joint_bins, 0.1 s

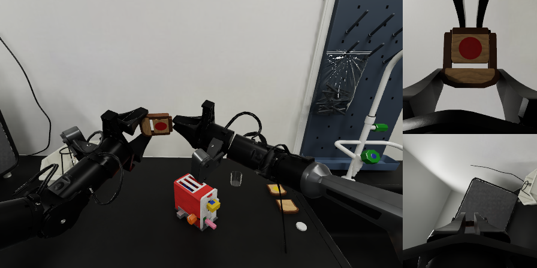R joints 24 108 -88 -58 -49 -50, 415 36 380, 40 88 25, 41 7 -91, 14. L joints -22 84 -53 8 -45 -84, 402 114 381, 84 -39 37, 42 6 -90, 67. Camera -1 -16 531, 92 0 -39, 0 -100 0

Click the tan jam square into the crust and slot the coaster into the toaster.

130 128 127 129 129 128 37 128 128 128 129 128 127 78
